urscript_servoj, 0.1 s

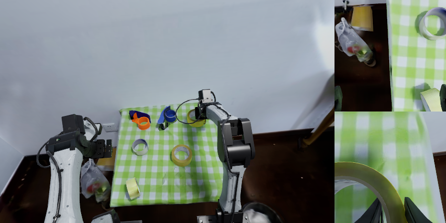R joints 1 116 87 -25 9 3, 523 -233 111, 59 -14 -79, -11 -99 9, 22. L joints 16 66 69 -67 6 14, 253 272 231, 45 1 -89, 1 -100 -1, 97. Camera -121 -11 829, 69 -1 -72, -6 -100 -4
servoj([0.0260, 2.0182, 1.5177, -0.4286, 0.1611, 0.0559]) # right
rq_move(197) # right
servoj([0.2712, 1.1435, 1.2101, -1.1773, 0.1060, 0.2370]) # left
rq_move(2) # left

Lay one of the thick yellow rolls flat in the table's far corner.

servoj([-0.0261, 2.1493, 1.7026, -0.4314, 0.1024, 0.1083]) # right
rq_move(224) # right
rq_move(0) # left
